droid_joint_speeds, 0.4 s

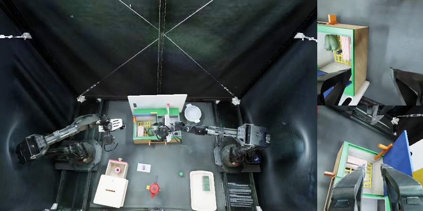R joints -16 -2 25 57 5 -95, 124 36 233, 16 87 -46, 85 12 52, 23. L joints 35 -31 43 -9 58 120, 134 238 178, 6 -35 -93, -11 93 -36, 62. Camera -219 17 1239, 44 -1 -90, 1 -100 2

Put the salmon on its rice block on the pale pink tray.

[-0.12, 0.30, -0.63, -0.92, 0.97, -0.15, 0.51, 0.00, 0.00, 0.00, 0.00, 0.00, 0.00, 0.05]
